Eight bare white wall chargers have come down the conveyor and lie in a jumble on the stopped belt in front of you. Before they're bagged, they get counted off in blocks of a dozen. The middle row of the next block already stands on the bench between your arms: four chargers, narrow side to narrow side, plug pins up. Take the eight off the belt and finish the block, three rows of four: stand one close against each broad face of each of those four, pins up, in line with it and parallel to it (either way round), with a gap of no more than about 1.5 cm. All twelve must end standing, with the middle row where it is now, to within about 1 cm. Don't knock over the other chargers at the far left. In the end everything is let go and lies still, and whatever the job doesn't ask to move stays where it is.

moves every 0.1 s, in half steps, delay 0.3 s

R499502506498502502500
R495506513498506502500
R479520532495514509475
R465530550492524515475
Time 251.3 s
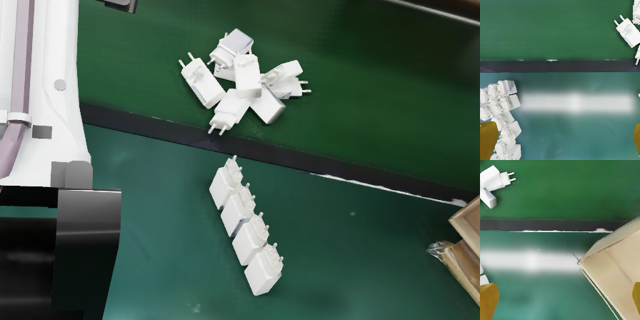C552 R610602361501588547600500498094 L485602369503589546600500494094

R458538561490530519462
R457542563490532521474
R457536563494534519488
R472520541497526512500
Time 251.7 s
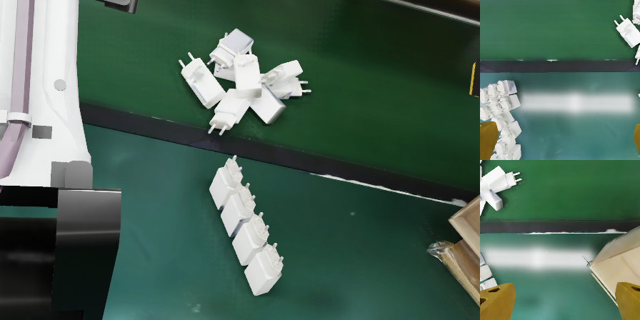C552 R605606367498590543600505495063 L485602369503589546600500494094

R470520542495526513500
R465522550498526514500
R455528563496526517500
R467514550500522514500
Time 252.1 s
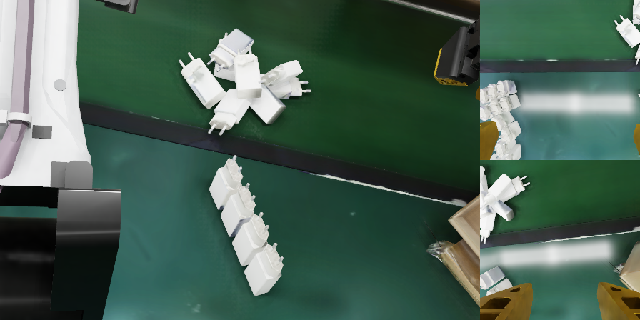C552 R598613375495593538598513483044 L485602369503589546600500494094

R467508550502524514500
R460506559502524516500
R447516570500524518500
R462514553500520516500
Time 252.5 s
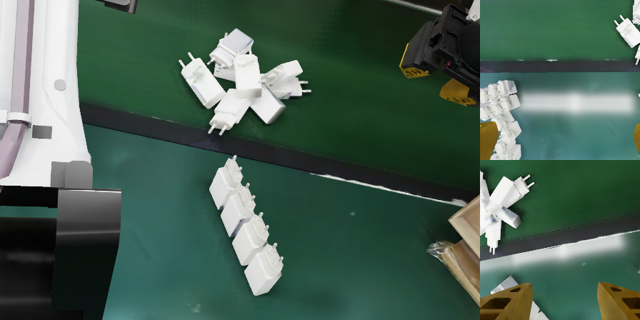C552 R593620382492594532595517473044 L485602369503589546600500494094

R459514551500522516500
R456510559500522518500
R443518571500524520500
R458514553500518516500
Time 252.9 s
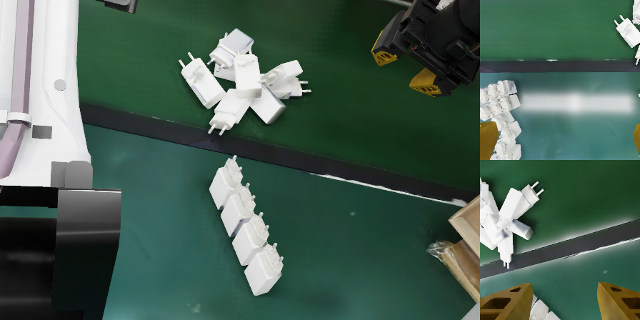C552 R587626389490595529591521463044 L485602369503589546600500494094

R457514551498520518500
R454510559500522518500
R445520568498524520500
R441532569492526523500
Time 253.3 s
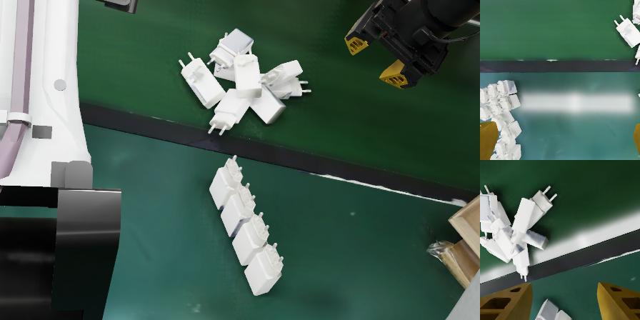C552 R581631397487595527586525455044 L485602369503589546600500494094

R445532568492528523500
R454522557494526521500
R462520542494526521500
R467518532494526521500
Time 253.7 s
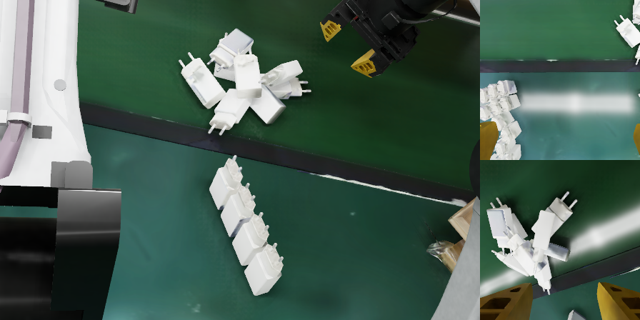C552 R574638406482595524578529445044 L485602369503589546600500494094

R473516529494524519500
R477508525498518514500
R480508522501514512500
R482506520503512512500
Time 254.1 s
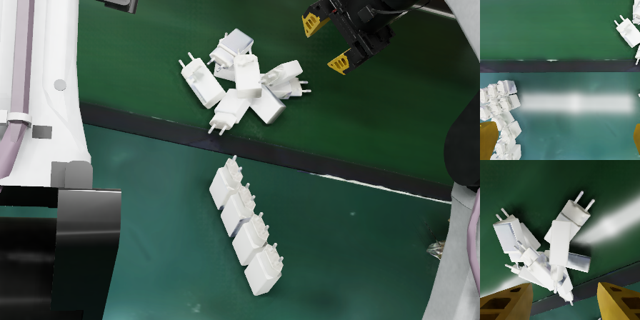C552 R570644411477595521569531434044 L485602369503589546600500494094

R485512512499510510500
R486520504495508509500
R488524503495508509500
R490524503495506507500
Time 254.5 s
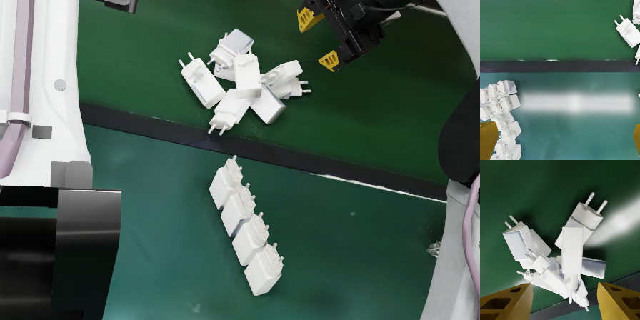C552 R568645414474594523563535430044 L485602369503589546600500494094

R490524501494504505500
R492524503496504504500
R492522503
R492518501
